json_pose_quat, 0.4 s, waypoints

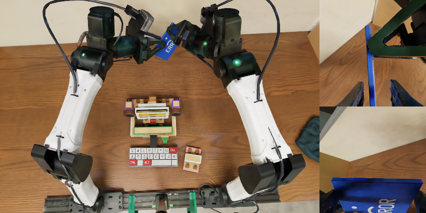R 478 -73 383, 68 60 -42, 12 -65 -75, 75. L 456 -16 382, 35 -88 -33, -87 -43 25, 29. Camera 48 -5 911, 35 0 -94, -4 -100 -1
{"right": {"position": [0.478, -0.073, 0.383], "rotation": [0.405, -0.835, 0.104, -0.359], "gripper": 0.075}, "left": {"position": [0.456, -0.016, 0.382], "rotation": [0.387, 0.727, -0.366, 0.433], "gripper": 0.029}}

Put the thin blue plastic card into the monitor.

{"right": {"position": [0.471, -0.074, 0.393], "rotation": [0.407, -0.830, 0.104, -0.367], "gripper": 0.035}, "left": {"position": [0.461, -0.020, 0.370], "rotation": [0.382, 0.740, -0.355, 0.425], "gripper": 0.028}}
